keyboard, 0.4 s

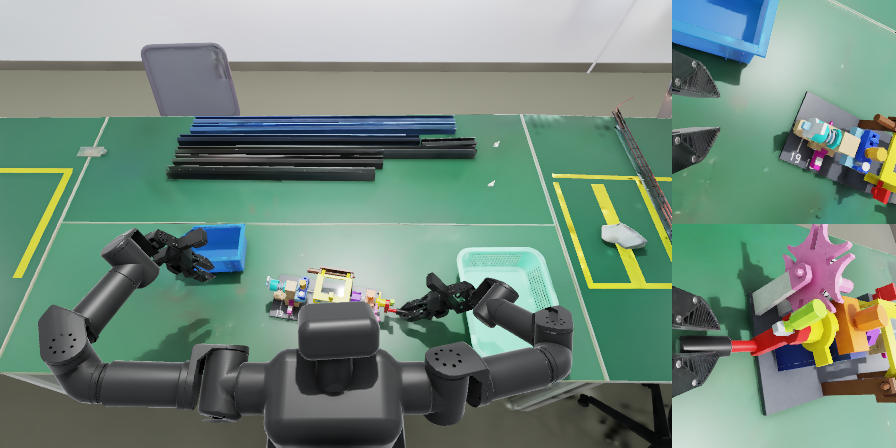R 228 1339 494, -74 67 -1, 19 22 96, 21. L -405 1150 556, 40 91 10, 25 -1 -97, 29. Camera 1384, 0 84 54, 100 1 0

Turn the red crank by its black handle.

R> a2 r1 s10 x21
